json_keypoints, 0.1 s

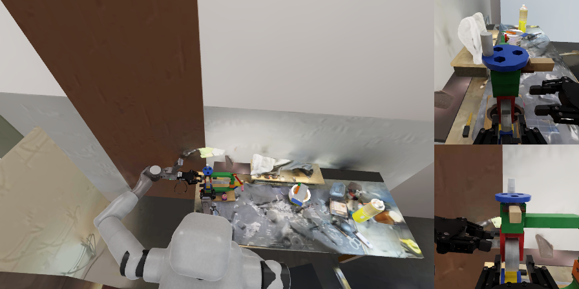R 433 35 184, 100 10 0, 10 -100 1, 36. L 484 88 189, 8 -97 -25, -100 -8 1, 26. Camera -102 -39 1193, 65 4 -76, 8 -100 2
{"right": {"points": [313.8, 23.3, 183.7, 430.5, 62.6, 183.8, 435.9, 7.2, 184.5]}, "left": {"points": [475.3, 203.8, 219.5, 461.3, 86.2, 189.6, 507.3, 89.9, 189.2]}}

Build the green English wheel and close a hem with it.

{"right": {"points": [313.8, 23.3, 183.6, 430.5, 62.9, 183.7, 435.9, 6.9, 184.4]}, "left": {"points": [475.8, 221.9, 230.8, 463.1, 104.2, 200.6, 508.8, 108.3, 200.3]}}
